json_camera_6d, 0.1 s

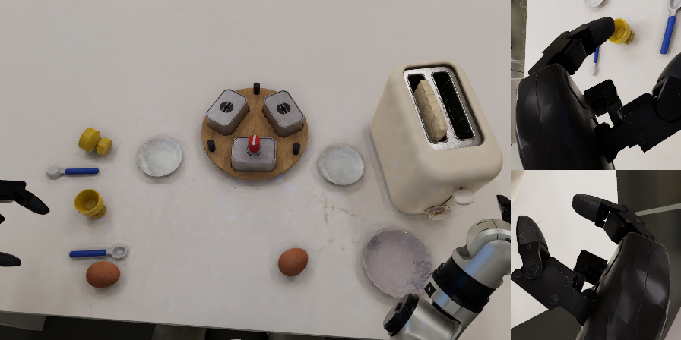R 385 38 573, -16 -23 96, 95 -28 9, 44, tips 3 57 132, 1 111 128, -40 44 61. L -323 90 560, 72 45 52, -30 89 -35, 63, tips -7 -48 133, -8 -121 135, -41 -42 56. Camera 677, 0 -45 -89
{"right": {"position": [0.385, 0.038, 0.573], "rotation": [-0.253, -0.930, -0.267, 0.955, -0.284, 0.085], "gripper": 0.044, "thumb": [0.003, 0.057, 0.132], "index": [0.001, 0.111, 0.128], "middle": [-0.040, 0.044, 0.061]}, "left": {"position": [-0.323, 0.090, 0.560], "rotation": [0.619, -0.098, -0.779, -0.302, 0.886, -0.351], "gripper": 0.063, "thumb": [-0.007, -0.048, 0.133], "index": [-0.008, -0.121, 0.135], "middle": [-0.041, -0.042, 0.056]}}

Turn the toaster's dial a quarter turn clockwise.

{"right": {"position": [0.362, 0.061, 0.590], "rotation": [-0.256, -0.928, -0.270, 0.908, -0.327, 0.264], "gripper": 0.054, "thumb": [0.003, 0.057, 0.132], "index": [0.001, 0.110, 0.128], "middle": [-0.040, 0.044, 0.061]}, "left": {"position": [-0.323, 0.090, 0.560], "rotation": [0.619, -0.098, -0.779, -0.302, 0.886, -0.351], "gripper": 0.068, "thumb": [-0.007, -0.049, 0.133], "index": [-0.008, -0.121, 0.135], "middle": [-0.041, -0.042, 0.056]}}
